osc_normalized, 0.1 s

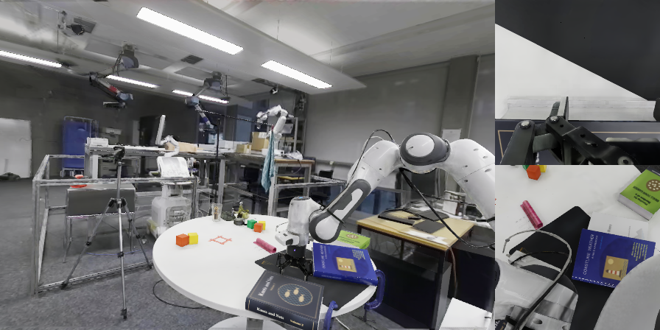R 603 149 30, 2 -3 -100, -90 -44 -1, 87. Camera 68 939 549, 73 -67 -7, -67 -74 8

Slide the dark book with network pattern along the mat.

[-0.002, 0.018, -0.001, 0.001, -0.008, 0.011, -1.00]
